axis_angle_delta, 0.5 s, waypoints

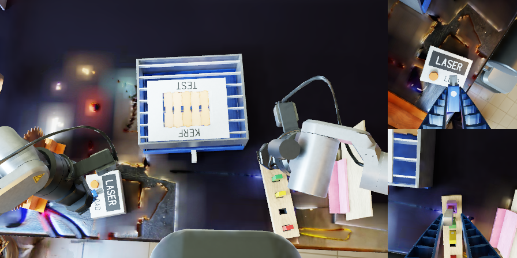R 339 -189 122, 22 4 -97, 19 -98 0, 30. L 239 239 103, -8 -28 -96, -82 -53 22, 18. Camera 134 2 1142, 25 1 -97, 2 -100 0

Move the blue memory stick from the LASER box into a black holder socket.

right position: 0.1 0.7 3.5; rotation: 0.25 0.76 -0.60 0.1; gripper: 3.0
left position: 3.6 -5.2 4.7; rotation: 0.12 0.58 0.80 20.9; gripper: 1.1
